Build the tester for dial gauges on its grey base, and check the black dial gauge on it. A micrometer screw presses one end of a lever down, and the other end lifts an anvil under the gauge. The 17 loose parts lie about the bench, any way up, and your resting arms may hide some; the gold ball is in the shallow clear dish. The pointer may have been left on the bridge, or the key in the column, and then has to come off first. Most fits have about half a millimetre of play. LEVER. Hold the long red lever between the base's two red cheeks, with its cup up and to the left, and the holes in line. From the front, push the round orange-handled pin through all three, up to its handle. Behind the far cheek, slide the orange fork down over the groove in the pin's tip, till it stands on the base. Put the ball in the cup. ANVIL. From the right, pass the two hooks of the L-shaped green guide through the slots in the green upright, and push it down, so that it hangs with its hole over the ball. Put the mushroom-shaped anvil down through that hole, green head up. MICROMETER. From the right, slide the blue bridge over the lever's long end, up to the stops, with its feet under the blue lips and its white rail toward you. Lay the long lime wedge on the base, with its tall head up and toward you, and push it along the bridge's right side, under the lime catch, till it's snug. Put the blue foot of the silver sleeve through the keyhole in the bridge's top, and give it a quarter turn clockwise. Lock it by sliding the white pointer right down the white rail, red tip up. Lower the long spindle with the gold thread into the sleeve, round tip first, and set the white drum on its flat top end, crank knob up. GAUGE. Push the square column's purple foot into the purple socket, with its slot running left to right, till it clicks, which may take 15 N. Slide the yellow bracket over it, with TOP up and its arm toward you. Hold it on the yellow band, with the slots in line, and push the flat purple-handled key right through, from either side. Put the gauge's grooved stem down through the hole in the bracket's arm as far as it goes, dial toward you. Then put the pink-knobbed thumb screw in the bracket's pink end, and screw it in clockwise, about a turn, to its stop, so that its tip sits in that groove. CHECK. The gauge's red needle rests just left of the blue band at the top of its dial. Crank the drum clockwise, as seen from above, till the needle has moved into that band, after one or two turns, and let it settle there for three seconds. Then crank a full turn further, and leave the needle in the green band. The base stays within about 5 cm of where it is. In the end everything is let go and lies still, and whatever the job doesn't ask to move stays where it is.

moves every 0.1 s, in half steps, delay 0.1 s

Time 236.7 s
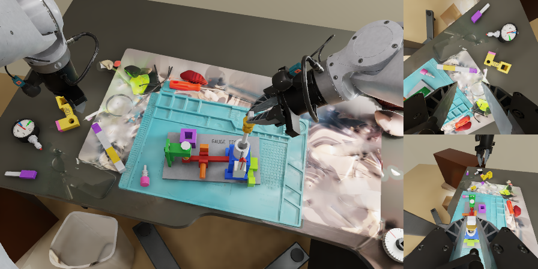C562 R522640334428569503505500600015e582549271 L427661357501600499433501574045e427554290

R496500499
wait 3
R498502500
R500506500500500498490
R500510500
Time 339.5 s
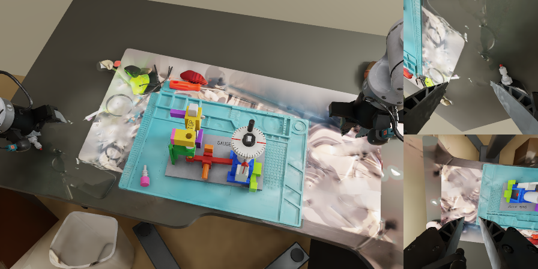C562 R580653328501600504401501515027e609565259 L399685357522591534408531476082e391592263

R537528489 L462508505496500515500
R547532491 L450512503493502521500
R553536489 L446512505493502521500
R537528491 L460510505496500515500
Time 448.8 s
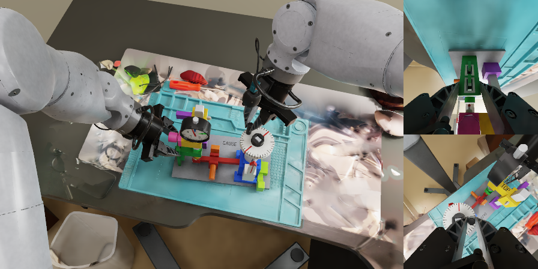C562 R525654335472594479440500580012e568561284 L489680337563577491514500599036e445563302

R511496509
R513498508
R513498508
R511496507
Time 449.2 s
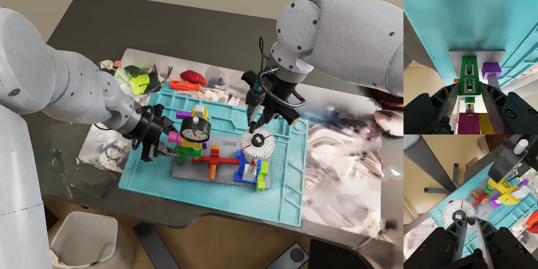C562 R527655336472594479440500580012e569561284 L489680337563577491514500599036e445563302

R511496505
R510496503
R512498502
R514498502
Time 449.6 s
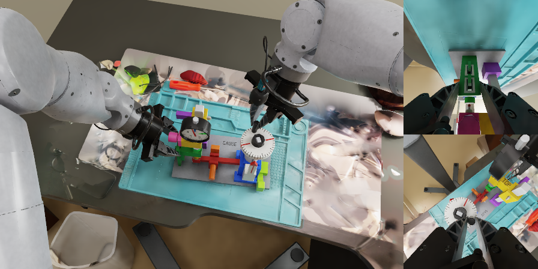C562 R529655336472594479440499580012e570562284 L489680337563577491514500599036e445563302

R514498500
R508496501
R508496499
R510496499
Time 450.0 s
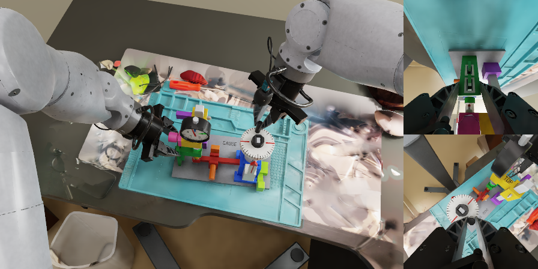C562 R530655336472594480440499580012e571561283 L489680337563577491514500599036e445563302

R512496496
R512498496
R512496496
R508496497
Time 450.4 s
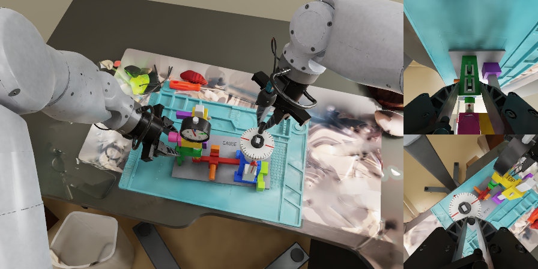C562 R532655336472594480440499580012e572561283 L489680337563577491514500599036e445563302

R507496495
R507496495
R509496495
R507498493
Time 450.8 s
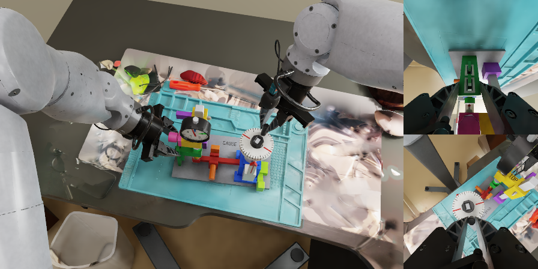C562 R534655334472594480440499580012e573560282 L489680337563577491514500599036e445563302

R507498493
R507496491
R505496491
R505496491
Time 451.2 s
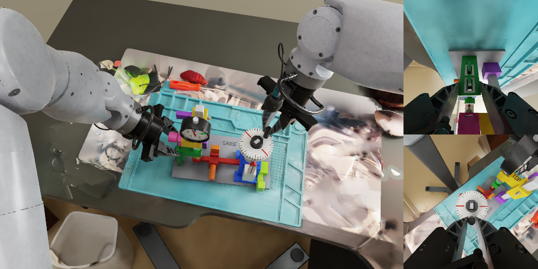C562 R535655333472594480440499580012e574559281 L489680337563577491514500599036e445563302

R505496491
R505496491
R503496495
R500496498
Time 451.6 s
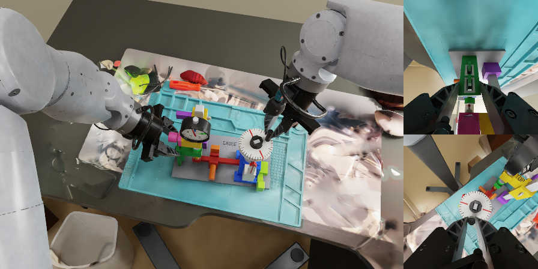C562 R536655331472594479440500580012e575558280 L489680337563577491514500599036e445563302

hold
R500496502
R500496502
R500496502
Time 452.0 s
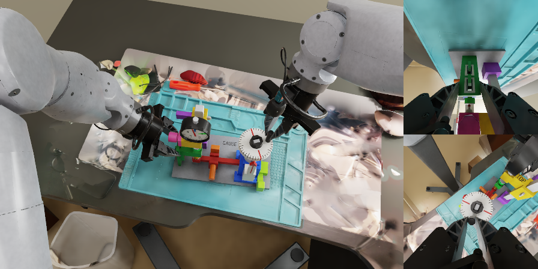C562 R536655331472594479440500580012e575557280 L489680337563577491514500599036e445563302

R498496502
hold
hold
R499500496
R501500492
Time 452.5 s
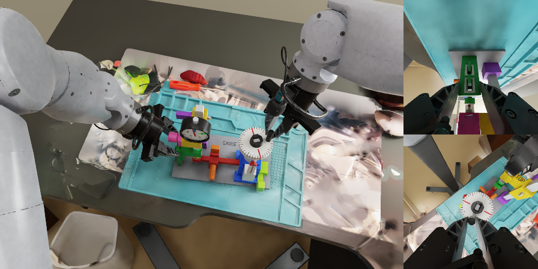C562 R535655331472594480440499580012e575557280 L489680337563577491514500599036e445563302

R501500490
R500500488
R501502492
R501502490
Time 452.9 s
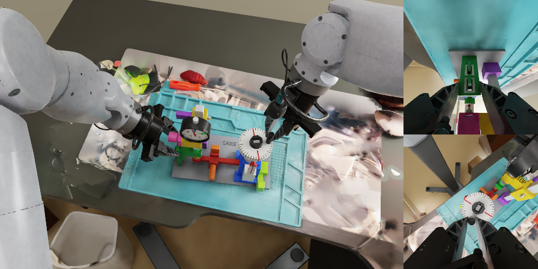C562 R536655329472594480440499580012e576556279 L489680337563577491514500599036e445563302

R498502488
R498502488
R496502486
R497502490
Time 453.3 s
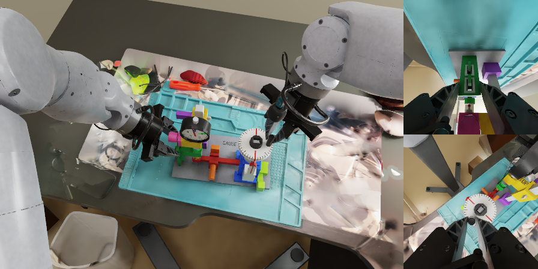C562 R535655327472594480440499580012e577555278 L489680337563577491514500599036e445563302

R497502490
R495502491
R492502489
R492502489
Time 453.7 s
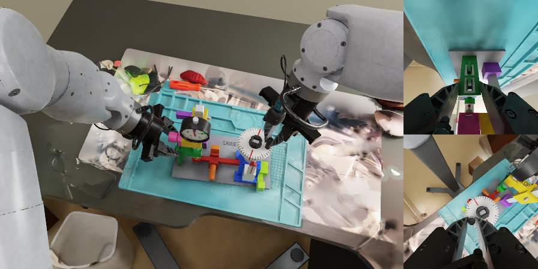C562 R534655326472594480440499580012e577554278 L489680337563577491514500599036e445563302

R495502493
hold
hold
hold
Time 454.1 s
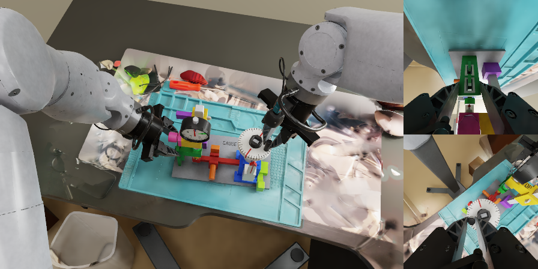C562 R534655325472594480440499580012e577554277 L489680337563577491514500599036e445563302

hold
hold
hold
hold
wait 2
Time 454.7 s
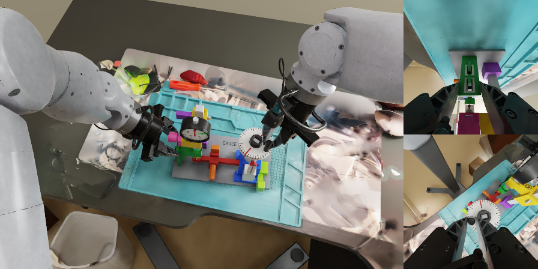C562 R534655325472594480440499580012e577554277 L489680337563577491514500599036e445563302

hold
hold
hold
hold
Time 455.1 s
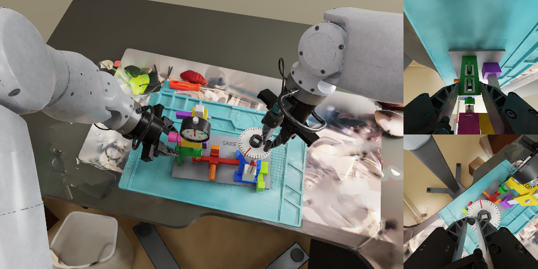C562 R534655325472594480440499580012e577554277 L489680337563577491514500599036e445563302

hold
hold
hold
hold
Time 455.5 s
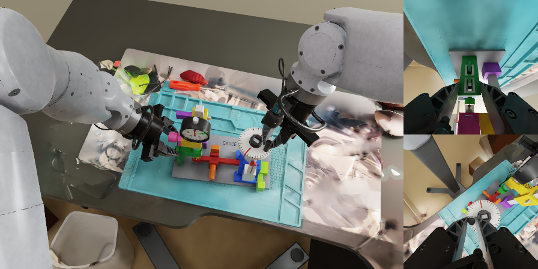C562 R534655325472594480440499580012e577554277 L489680337563577491514500599036e445563302

hold
hold
hold
hold
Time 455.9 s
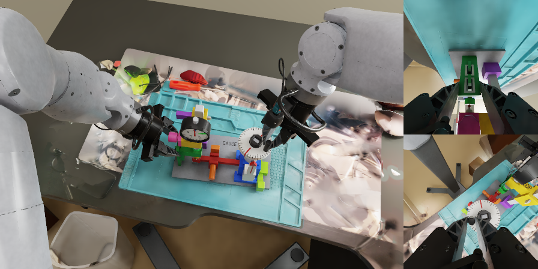C562 R534655325472594480440499580012e577554277 L489680337563577491514500599036e445563302

hold
hold
hold
hold
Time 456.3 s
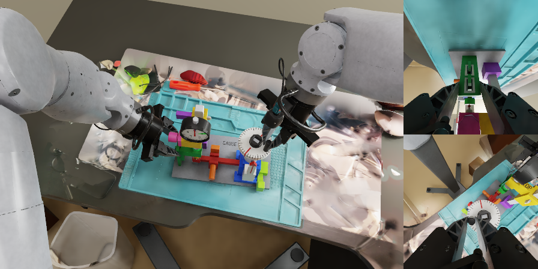C562 R534655325472594480440499580012e577554277 L489680337563577491514500599036e445563302

hold
hold
hold
hold
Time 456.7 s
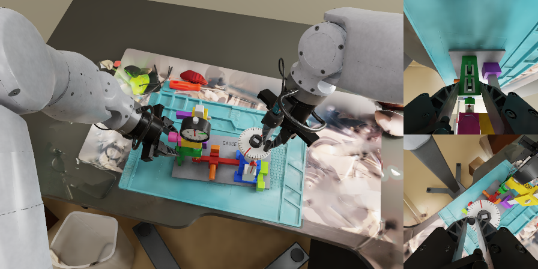C562 R534655325472594480440499580012e577554277 L489680337563577491514500599036e445563302

hold
hold
hold
hold
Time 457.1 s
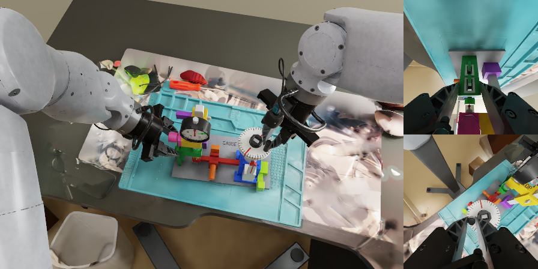C562 R534655325472594480440499580012e577554277 L489680337563577491514500599036e445563302

hold
hold
hold
hold
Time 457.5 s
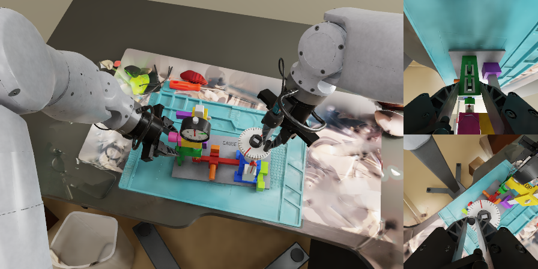C562 R534655325472594480440499580012e577554277 L489680337563577491514500599036e445563302

hold
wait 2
R498500498
R493500495
R491500493
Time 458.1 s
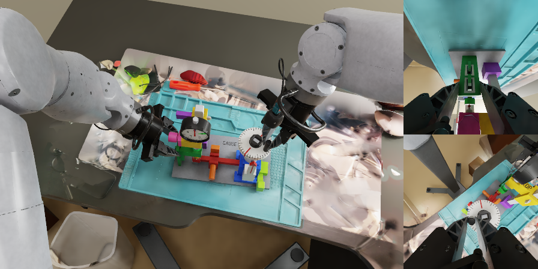C562 R534655325472594480441499580012e576554277 L489680337563577491514500599036e445563302

R489500491
R489500491
R491500493
R489498495
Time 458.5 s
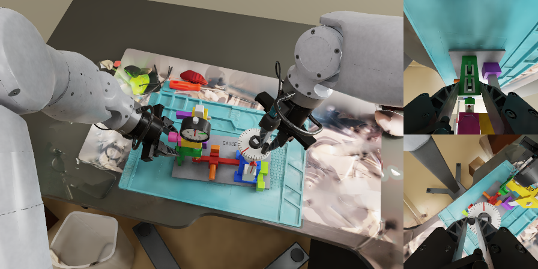C562 R532656323472594480440500580012e576553277 L489680337563577491514500599036e445563302

R487498496
R485498496
R485498496
R485498496
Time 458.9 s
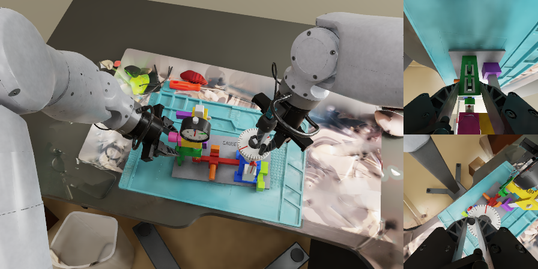C562 R531656323472594480440500580012e575553277 L489680337563577491514500599036e445563302

R488498498
R488498500
R486500500
R486500500
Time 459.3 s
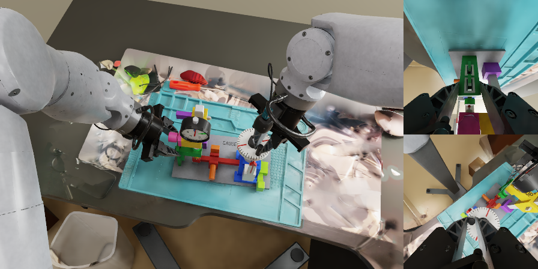C562 R529656323472594480440500580012e575553278 L489680337563577491514500599036e445563302

R486498502
R484498502
R488498502
R488500504
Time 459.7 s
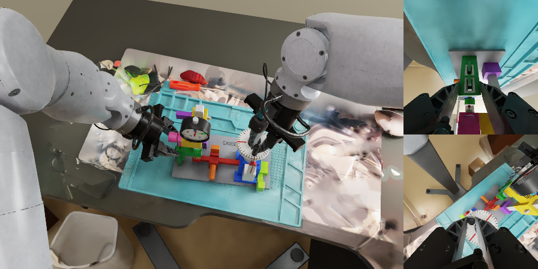C562 R527656323472594480440500580012e573553278 L489680337563577491514500599036e445563302

R489500506
R487498506
R487498508
R487498508
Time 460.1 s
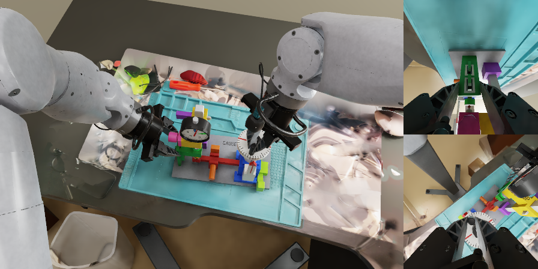C562 R525656324472594479440500580012e572554279 L489680337563577491514500599036e445563302

R491498505
R491498505
R491500509
R489500512
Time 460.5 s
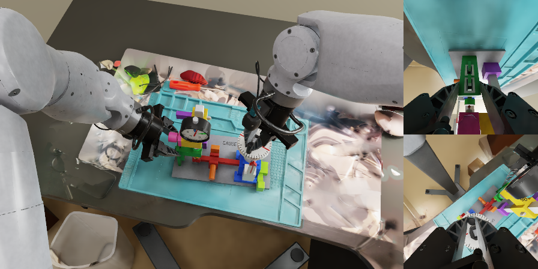C562 R524656325472594480440500580012e571554280 L489680337563577491514500599036e445563302

R489500510
R489498510
R493498507
R495498509
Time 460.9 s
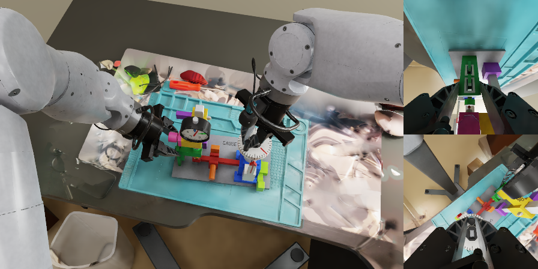C562 R523656326472594480440500580012e570556281 L489680337563577491514500599036e445563302

R495498511
R493498511
R494500513
R494500513
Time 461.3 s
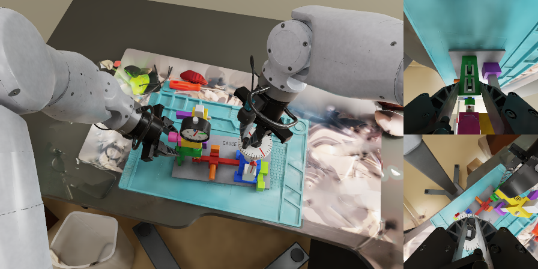C562 R522656328472594479440500580012e569557281 L489680337563577491514500599036e445563302

R495498509
R497498508
R499498510
R500500512
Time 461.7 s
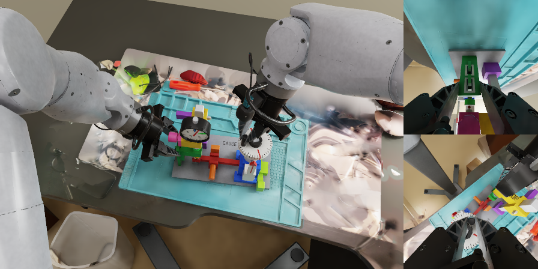C562 R522656329472594479440500580012e568558282 L489680337563577491514500599036e445563302

R500500514
R500500514
R499498510
R501498508
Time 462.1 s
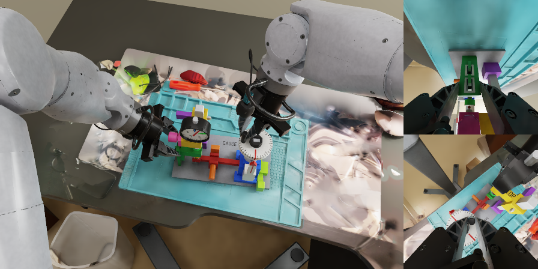C562 R522657331472594480440500580012e568559283 L489680337563577491514500599036e445563302

R503498510e508510503
R504500512e509512505
R504500512
R506500513
